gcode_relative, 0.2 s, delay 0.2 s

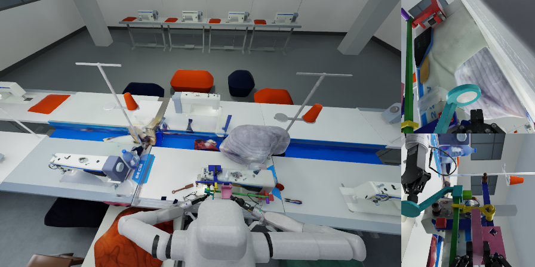R 251 -122 215, 53 85 -1, 0 1 100, 14. L 317 21 71, 41 -91 0, 45 21 -87, 0. Camera -42 72 1210, 64 0 -77, -1 -100 -1

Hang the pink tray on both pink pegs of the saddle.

T1 G91 G1 X2.6 Y0.3 Z-0.2 A0.0 B0.0 C0.0 S0.0
